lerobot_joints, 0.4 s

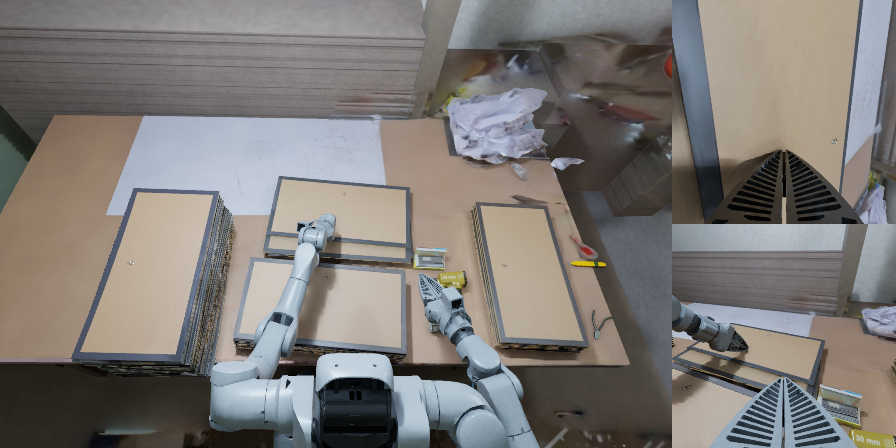R joints -116 -28 38 -160 46 -32 1, 399 -249 279, 87 26 -42, 28 -96 0, 0. L joints 23 -6 15 -65 -97 -4 47, 739 26 65, 66 -22 -72, 72 -7 69, 0. Camera -92 50 1379, 53 -2 -85, 0 -100 3
{"right_j1.pos": -115.5, "right_j2.pos": -28.5, "right_j3.pos": 38.1, "right_j4.pos": -159.7, "right_j5.pos": 46.0, "right_j6.pos": -32.4, "right_j7.pos": 1.0, "right_grip.pos": 0, "left_j1.pos": 23.5, "left_j2.pos": -6.4, "left_j3.pos": 14.8, "left_j4.pos": -64.6, "left_j5.pos": -97.4, "left_j6.pos": -4.5, "left_j7.pos": 47.3, "left_grip.pos": 0}

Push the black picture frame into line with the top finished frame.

{"right_j1.pos": -115.5, "right_j2.pos": -28.5, "right_j3.pos": 38.1, "right_j4.pos": -159.7, "right_j5.pos": 46.0, "right_j6.pos": -32.4, "right_j7.pos": 1.0, "right_grip.pos": 0, "left_j1.pos": 24.0, "left_j2.pos": -5.3, "left_j3.pos": 16.2, "left_j4.pos": -63.6, "left_j5.pos": -99.4, "left_j6.pos": -4.7, "left_j7.pos": 45.5, "left_grip.pos": 0}
